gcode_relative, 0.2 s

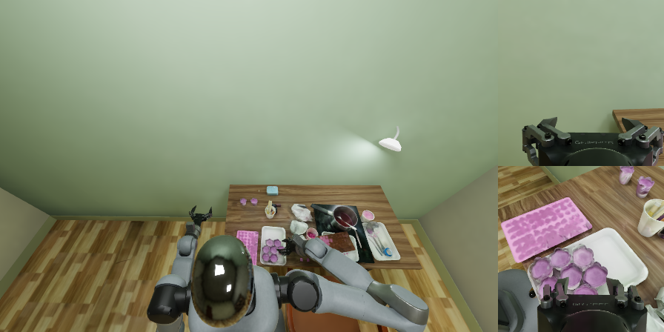R 284 -239 93, 37 44 -82, 77 -64 0, 61. L 543 228 168, 95 -14 -29, -15 -99 -1, 102. Camera -98 -64 1289, 65 -2 -76, -6 -100 -3

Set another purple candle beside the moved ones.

T1 G91 G1 X-17.9 Y-14.3 Z-10.9 A-0.2 B-0.1 C0.9 S61.7
